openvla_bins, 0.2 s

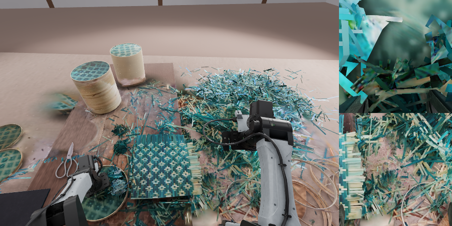R 261 120 639, -2 32 95, 100 0 2, 98. L -334 358 794, -9 50 86, 87 -38 31, 59. Camera 847, -1 -70 -71

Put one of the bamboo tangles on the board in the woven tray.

128 128 128 128 128 128 255 127 128 129 128 128 128 144
